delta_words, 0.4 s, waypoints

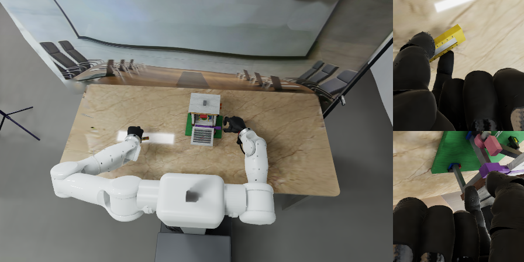R 146 1185 657, -85 50 13, -16 -2 -99, 20, tips 10 -130 186, 12 -161 187, -3 -130 114, 11 -124 105, 25 -126 96. L -347 1251 613, 11 99 3, -29 0 96, 16, tips -10 143 198, -11 157 185, -25 138 99, -4 131 97, 12 130 94. Camera 1308, -1 88 47, 100 1 0

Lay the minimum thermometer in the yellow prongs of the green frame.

R right 0 tipaway 0 open 2t501500500i500501500l500500500 L right 91 up 125 near 44 tipaway 5 cw 11 tipright 25 close 16t500500500i500500500
